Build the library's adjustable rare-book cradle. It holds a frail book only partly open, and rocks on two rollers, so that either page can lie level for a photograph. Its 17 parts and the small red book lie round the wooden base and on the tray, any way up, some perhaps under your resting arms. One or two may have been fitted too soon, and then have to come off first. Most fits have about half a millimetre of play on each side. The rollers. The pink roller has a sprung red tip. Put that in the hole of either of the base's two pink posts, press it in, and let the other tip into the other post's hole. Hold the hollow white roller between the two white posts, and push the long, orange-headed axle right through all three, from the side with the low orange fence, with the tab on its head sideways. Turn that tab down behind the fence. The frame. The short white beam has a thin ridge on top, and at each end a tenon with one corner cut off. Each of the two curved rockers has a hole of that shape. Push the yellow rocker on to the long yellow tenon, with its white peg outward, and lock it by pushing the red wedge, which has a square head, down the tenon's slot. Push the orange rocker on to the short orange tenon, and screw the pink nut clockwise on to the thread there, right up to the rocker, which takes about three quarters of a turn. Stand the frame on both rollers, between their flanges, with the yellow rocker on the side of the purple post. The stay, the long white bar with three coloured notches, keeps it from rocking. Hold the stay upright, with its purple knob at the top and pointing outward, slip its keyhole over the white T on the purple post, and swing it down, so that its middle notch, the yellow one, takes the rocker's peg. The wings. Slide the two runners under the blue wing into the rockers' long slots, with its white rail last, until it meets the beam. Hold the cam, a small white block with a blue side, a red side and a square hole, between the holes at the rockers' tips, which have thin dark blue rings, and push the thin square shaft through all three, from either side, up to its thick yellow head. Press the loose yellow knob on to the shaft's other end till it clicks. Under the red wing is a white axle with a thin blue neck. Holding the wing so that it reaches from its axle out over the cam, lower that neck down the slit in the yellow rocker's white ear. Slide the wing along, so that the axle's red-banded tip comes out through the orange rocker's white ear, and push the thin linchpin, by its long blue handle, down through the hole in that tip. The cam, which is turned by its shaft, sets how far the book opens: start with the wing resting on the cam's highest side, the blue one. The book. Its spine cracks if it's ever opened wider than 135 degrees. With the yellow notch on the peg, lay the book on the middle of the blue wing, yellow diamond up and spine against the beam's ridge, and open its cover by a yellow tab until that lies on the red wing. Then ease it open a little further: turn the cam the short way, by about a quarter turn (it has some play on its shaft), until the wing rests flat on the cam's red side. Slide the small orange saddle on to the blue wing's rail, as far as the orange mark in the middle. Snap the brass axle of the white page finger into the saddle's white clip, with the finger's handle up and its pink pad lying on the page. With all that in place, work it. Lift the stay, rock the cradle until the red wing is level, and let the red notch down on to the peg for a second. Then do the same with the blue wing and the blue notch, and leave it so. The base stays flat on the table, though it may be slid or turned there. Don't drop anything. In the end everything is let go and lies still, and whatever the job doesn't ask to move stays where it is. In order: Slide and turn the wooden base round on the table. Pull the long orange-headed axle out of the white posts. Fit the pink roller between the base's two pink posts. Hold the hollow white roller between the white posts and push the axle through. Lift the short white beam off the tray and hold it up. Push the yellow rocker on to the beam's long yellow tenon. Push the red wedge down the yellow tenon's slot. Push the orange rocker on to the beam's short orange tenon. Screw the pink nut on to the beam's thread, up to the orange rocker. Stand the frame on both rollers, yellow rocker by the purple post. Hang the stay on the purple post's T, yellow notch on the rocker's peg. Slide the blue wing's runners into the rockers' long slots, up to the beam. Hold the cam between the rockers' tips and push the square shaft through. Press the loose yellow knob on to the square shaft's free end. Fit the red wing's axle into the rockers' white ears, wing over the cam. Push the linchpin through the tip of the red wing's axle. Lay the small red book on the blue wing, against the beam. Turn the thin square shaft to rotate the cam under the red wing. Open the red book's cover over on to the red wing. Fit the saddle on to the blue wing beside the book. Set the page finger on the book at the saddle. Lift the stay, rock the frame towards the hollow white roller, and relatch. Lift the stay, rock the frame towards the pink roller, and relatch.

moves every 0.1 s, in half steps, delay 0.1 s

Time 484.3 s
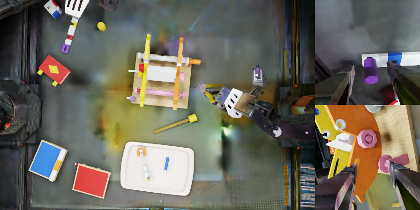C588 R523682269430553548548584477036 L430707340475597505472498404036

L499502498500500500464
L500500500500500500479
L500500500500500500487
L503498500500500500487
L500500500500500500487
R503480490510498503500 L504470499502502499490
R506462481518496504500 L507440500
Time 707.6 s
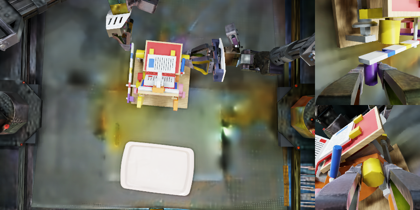C588 R510688291400499507505561579023 L473691298522573435490436424014

L497424482558500495490
L496434481551500495490
L497452482538500497490
R501500502 L496486491513500501490
R501498504506500498490 L496506501496500501490
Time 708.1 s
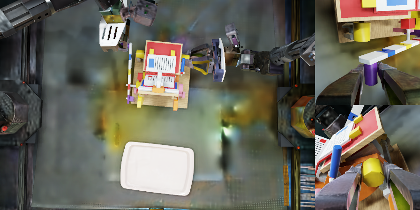C588 R510688291400499507505561579023 L473679295524590462488464407014

R500492507516500498490 L497528510477498502490
R502488513526500498490 L498544514466498505490
R501480519533500498490 L499542513468498504490
R501472522540500498490 L500534510472500503490
R501468522548500497490 L501524504481500501490
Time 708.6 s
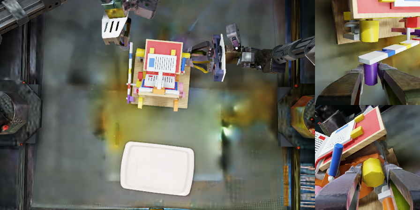C588 R510687292400501506506547588023 L473685297523582448490449415014

R501462524552502499490 L501516502488500501490
R501460522553500498490 L501508502
R500456520555500497490
R499454516555500497490
R498454511555500497490
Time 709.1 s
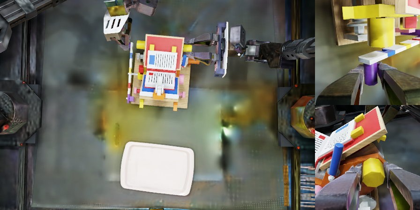C588 R511680296400501506506507600023 L473688298523579442490443418014

R499458508550500498490
R499460506546500499490
R498466501537500500490
R499470498532500499490
R499478498522500499490
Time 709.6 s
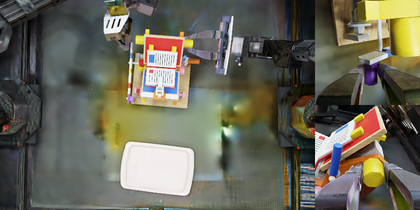C588 R511674298400502506506472596023 L473688298523578442490443419014

R499484496513500501490
R498490494
R499494496
R499496496
R499496496
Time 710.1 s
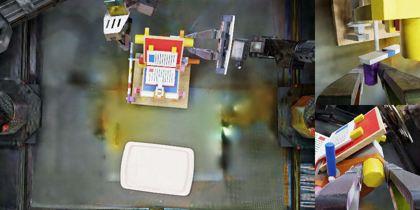C588 R510671298400502506505461592023 L473688298523578442490443419013

R499496496
R499496496
hold
hold
hold
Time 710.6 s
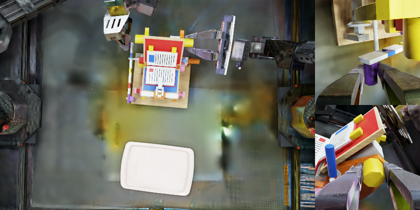C588 R510671297400501507506462592023 L473688298523578442490443419013

hold
R500498500503500500490
R501496502506502498490 L500502503498500501490
R500496500506500498490 L498506501496500501490
R500494500507500500490 L501508502
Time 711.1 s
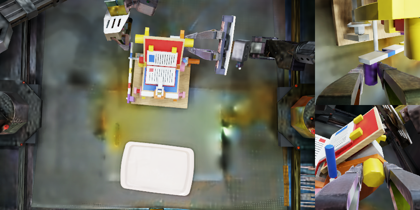C588 R510670297400501507506461592023 L473688298522578442490442419013

L498506501
L498504501
hold
hold
L500506500496500501490
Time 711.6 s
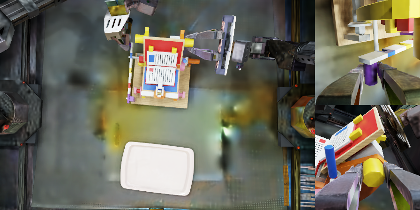C588 R510670297400501507506459591023 L473688298522577441490441420013

L498512501491500501490
L500514503488500501490
L500514503488500501490
L500514503488500501490
L500512503490500500490
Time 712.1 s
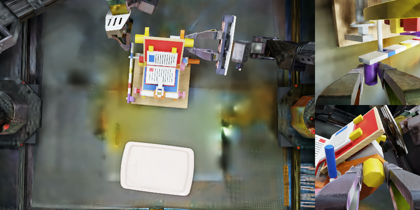C588 R510670297400501507506458591023 L473691298522573436490436424013

L498510501493500500490
L500508503494500499490
L500504503
hold
hold
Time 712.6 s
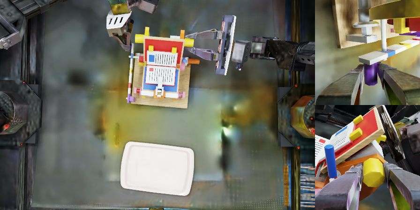C588 R510670297400501507506458591023 L473693298522570432490432427013

hold
R501504502496500501490 L498500501500500500520
R501508504490500500490 L498500501498500501520
R500508503493500500490 L498500501498500501515
R501508504
R501508504 L502498496
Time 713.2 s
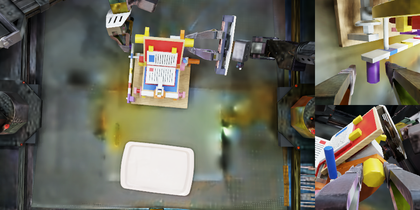C588 R511669297400501507506460592023 L473693299522570432490432427032

R501508504 L502500496
R501508504 L502500496
R501508504 L502500496
R501508504
R501506504
R500504503
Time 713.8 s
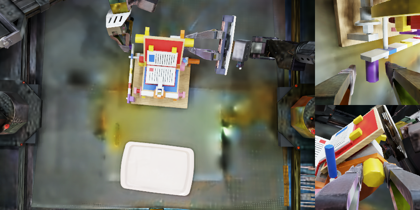C588 R511670297400501507506461592023 L473693299522570432491432427032

hold
hold
R498502501499500498521
R498502501499502498521
R498500501500502500517
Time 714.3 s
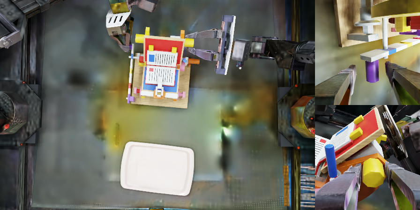C588 R511670297400501507506462592033 L473693299522570432491432427032

hold
hold
hold
hold
hold
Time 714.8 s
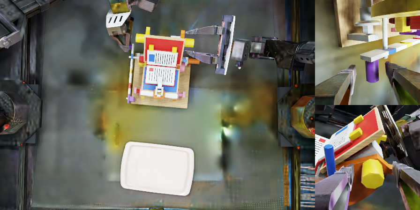C588 R510670298400501507506462592043 L473693299522570432491432427032

hold
R509500499 L496492505
R519498499 L495484514
R535500497 L492472526
R549498499 L487466537
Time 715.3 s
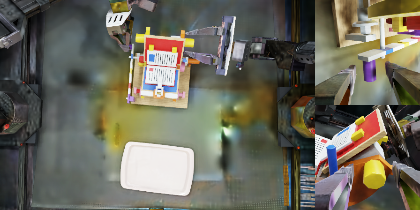C588 R511670297400501506506462592043 L473691299521569431490432428032

R567494500 L475454543
R580494498 L466444545
R594482496 L447430526
R598470492 L433416510
R597458491 L421412491
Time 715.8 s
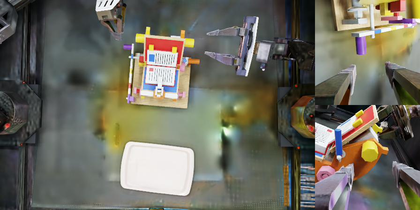C588 R526669296400501507506461592043 L467681305521569431490431428032

R592452490 L413416479
R575458490 L423432479
R559464492 L437450482
R533482491 L460474490
R516496495 L479490495
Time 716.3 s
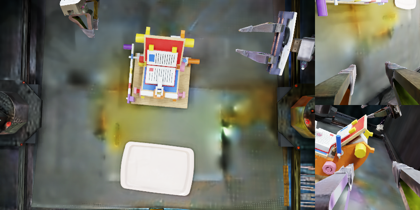C588 R543658295400501507506460592043 L453665301522570432490432427032

R506504495 L488500501
R503506498 L491502501
R504504499 L491502501
R504504499 L491502501
R504504502 L493500500
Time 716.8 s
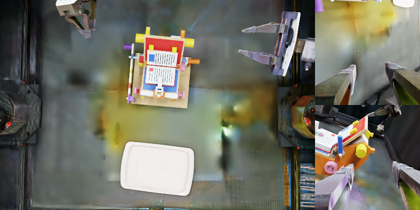C588 R544658295400501506505460592043 L452665300521570431490432428032

R503504500 L496500501
hold
hold
hold
hold
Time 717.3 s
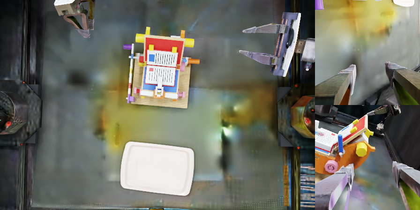C588 R544658295400501507506461592043 L451665301522570432490432428032

hold
hold
hold
hold
hold
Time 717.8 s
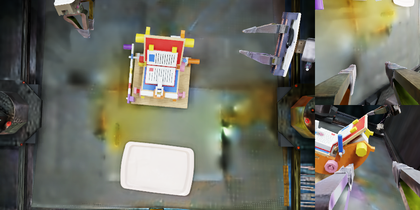C588 R544658295400501507506461592043 L451665301522570432490432428032

hold
hold
hold
hold
hold
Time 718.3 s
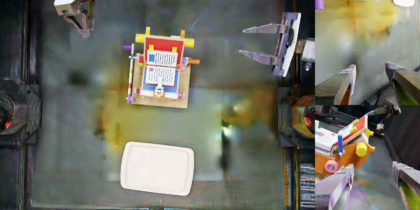C588 R544658295400501507506461592043 L451665301522570432490432428032

done
